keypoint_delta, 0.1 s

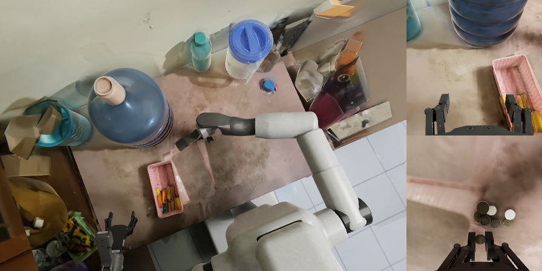R 0 1189 134, -5 100 -1, -55 -2 84, 13. L -296 971 -177, -4 59 81, 100 1 4, 72. Camera 1226, -1 99 11, 100 1 0

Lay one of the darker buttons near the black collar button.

R513500500493499511507499490
